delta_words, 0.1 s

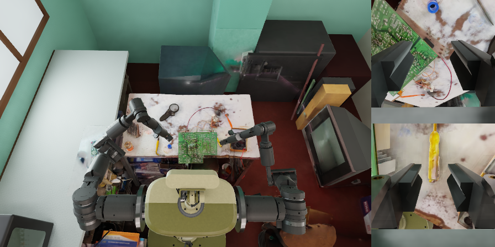R 262 1314 607, -34 91 22, 87 22 43, 29. L -92 1182 591, 27 94 22, -64 1 77, 42. Camera 1375, 1 87 49, 100 -1 0

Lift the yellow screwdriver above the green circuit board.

R right 0 open 1 L left 1 down 3 near 1 tipaway 0 open 1
